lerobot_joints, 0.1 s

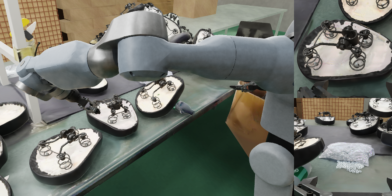R joints -112 70 33 136 14 -5 4, 367 -217 176, 96 13 -24, 14 -99 2, 103. L joints 131 26 -71 -50 -64 -22 70, 554 474 197, 30 -59 -75, -95 -26 -18, 88. Camera -161 756 661, 69 -53 -49, -61 -79 1
{"right_j1.pos": -111.8, "right_j2.pos": 70.2, "right_j3.pos": 33.4, "right_j4.pos": 135.8, "right_j5.pos": 14.4, "right_j6.pos": -5.3, "right_j7.pos": 4.4, "right_grip.pos": 100, "left_j1.pos": 130.6, "left_j2.pos": 26.3, "left_j3.pos": -71.2, "left_j4.pos": -50.4, "left_j5.pos": -63.9, "left_j6.pos": -22.3, "left_j7.pos": 70.4, "left_grip.pos": 85}

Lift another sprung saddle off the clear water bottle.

{"right_j1.pos": -111.9, "right_j2.pos": 69.2, "right_j3.pos": 33.1, "right_j4.pos": 135.8, "right_j5.pos": 15.0, "right_j6.pos": -5.0, "right_j7.pos": 5.4, "right_grip.pos": 100, "left_j1.pos": 131.3, "left_j2.pos": 27.0, "left_j3.pos": -71.6, "left_j4.pos": -53.0, "left_j5.pos": -64.8, "left_j6.pos": -22.0, "left_j7.pos": 69.3, "left_grip.pos": 86}
